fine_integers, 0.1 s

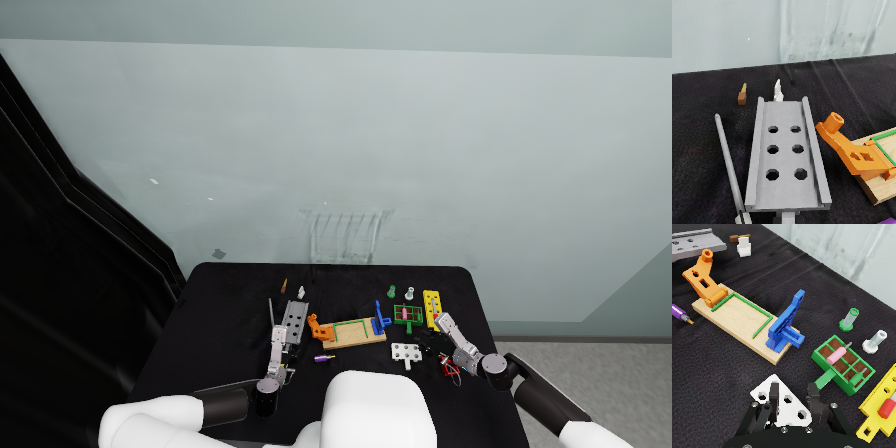R 424 -213 188, 61 57 -55, 73 -68 11, 26. L 407 227 82, 81 -5 -59, -8 -100 -3, 12. Camera -79 65 1197, 70 2 -71, 5 -100 3
42436,-21330,18830,-22962,-10764,-13041,2568,40662,22682,8188,27830,-1285,14221,1196

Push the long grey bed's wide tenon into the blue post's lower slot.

43314,-20652,19754,-22541,-12160,-12659,2498,41058,22869,12201,27711,-1286,14459,0
